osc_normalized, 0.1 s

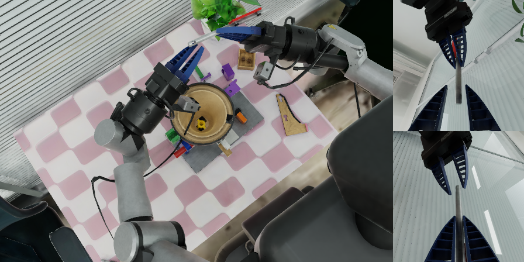R 481 -105 323, 56 78 28, -34 -9 94, 12. L 479 -28 324, 21 -94 27, 77 -1 -64, 30. Camera 153 208 1120, 20 -15 -97, -59 -81 0

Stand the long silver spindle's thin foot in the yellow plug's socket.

[0.000, 0.001, -0.003, 0.000, 0.000, 0.000, 1.00, 0.014, -0.032, 0.004, 0.003, -0.008, 0.004, 0.41]
